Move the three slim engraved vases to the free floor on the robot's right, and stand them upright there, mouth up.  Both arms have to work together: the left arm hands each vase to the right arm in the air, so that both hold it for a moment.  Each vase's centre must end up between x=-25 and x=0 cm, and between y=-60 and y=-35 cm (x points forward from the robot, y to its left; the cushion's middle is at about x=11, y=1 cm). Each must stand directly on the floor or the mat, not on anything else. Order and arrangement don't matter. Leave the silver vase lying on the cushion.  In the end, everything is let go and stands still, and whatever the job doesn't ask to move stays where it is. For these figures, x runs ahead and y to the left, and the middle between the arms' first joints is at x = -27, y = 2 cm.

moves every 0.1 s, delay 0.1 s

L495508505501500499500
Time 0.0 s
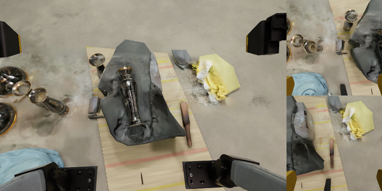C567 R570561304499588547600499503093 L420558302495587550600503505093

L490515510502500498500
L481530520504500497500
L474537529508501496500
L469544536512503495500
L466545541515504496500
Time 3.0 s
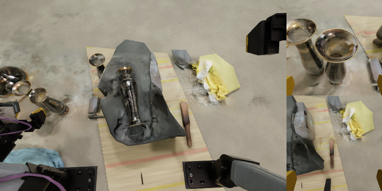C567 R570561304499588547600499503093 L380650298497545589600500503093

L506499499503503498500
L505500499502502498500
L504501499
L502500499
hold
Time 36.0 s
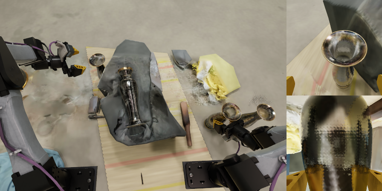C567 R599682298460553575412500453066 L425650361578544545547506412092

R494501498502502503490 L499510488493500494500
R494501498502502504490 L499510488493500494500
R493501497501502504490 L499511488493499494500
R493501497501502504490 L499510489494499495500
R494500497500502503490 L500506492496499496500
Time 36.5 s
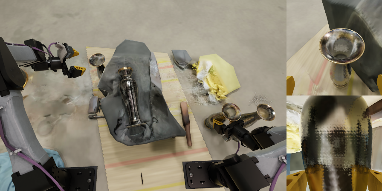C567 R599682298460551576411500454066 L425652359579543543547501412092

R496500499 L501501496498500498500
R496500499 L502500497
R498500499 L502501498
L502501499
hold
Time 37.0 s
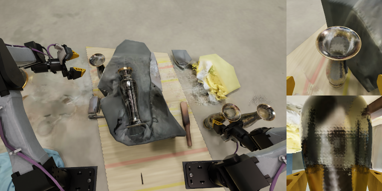C567 R598682298461551577411499455066 L425652358580542543548499412092

hold
hold
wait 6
R499503500 L504506504501501500500
R499505500 L508513505501502500500
R500506500 L516527510501504500490
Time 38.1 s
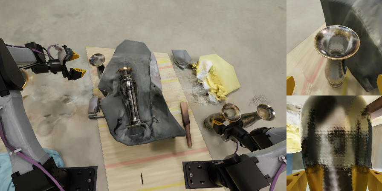C567 R598682297461551577411499455066 L425653358580542542548498412092

R501507501 L525538515501506501490
R502505501 L532539521502508501488
R503503502 L535536523502509501493
R505502502501499498528 L530525522503508501490
R505501503501499498528 L525516518502507501493
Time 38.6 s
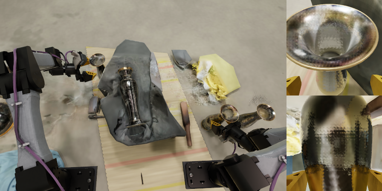C567 R596683297459550577411497455072 L438670363584542534537499407074

R505502502500499498519 L519507512500505500492
R505506499498499497500 L516504509499504500495
R504508498497499497500 L511502504498503500500
R502507497496500498500 L507502501497502500500
R501504492496502499500 L504501499
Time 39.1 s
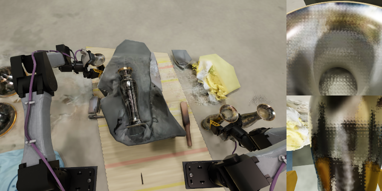C567 R598682299460547579411500455092 L443672367586542530533500405066

R501500487496505500500 L502501500
R503494482496508500500
R505489480497509499500
R510485481498510497500
R518481485499510494500 L501501499
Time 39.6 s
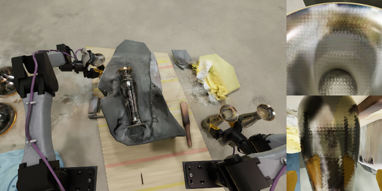C567 R596681291465548581407492464092 L443672367586542529532499405066

R519479484500510492500 L501501499
R516479483499510493500
R512477476499513494500 L500501501501500500462
R509473471498515494500 L499501501501500500462
R507465473498513493500 L499501501501500500481
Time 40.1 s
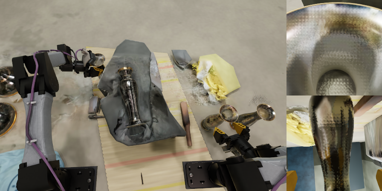C567 R599672283480548586402492481092 L444672366586542528532498405048

R505460478498510493500 L500501501501500500482
R503457488498504493500 L500501501501500500481
R497456494498501497500 L500501500
R491457498 L496491501
R487459498498499502500 L492481501
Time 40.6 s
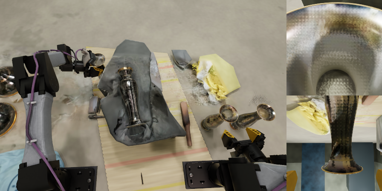C567 R602655278493548587400502491092 L444672366586542528532498405048

R485461499498499504500 L484467499
R484462499498499505500 L478453497
R483462500498499505500 L474433491499496500490
R482462502498499505500 L470412486499493500490
R478466505497495506500 L470390485502491499490
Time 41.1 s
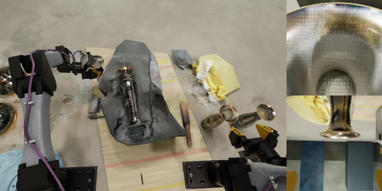C567 R600638278494549587401505490092 L440669359585546525532492406048

R476470508497492507500 L472375492508491498490
R472475516497486508500 L474372493511491498490
R474478522497482505500 L476378487509491497490
R474478525497480503500 L478386479506491496490
R473477526497480501500 L481391473503491495490
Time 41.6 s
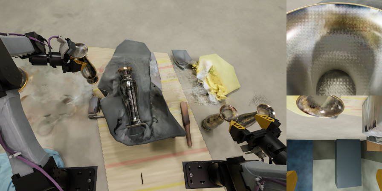C567 R591628285474548584404500471092 L431634353581547536541499409048

R471476524497481501500 L486394466502491495490
R470476523497481501500 L492394461502491495490
R467475520497481501500 L501397453502491495490
R465474519496482501500 L508401448503491495490
R462473516497482500500 L518412440502494495490
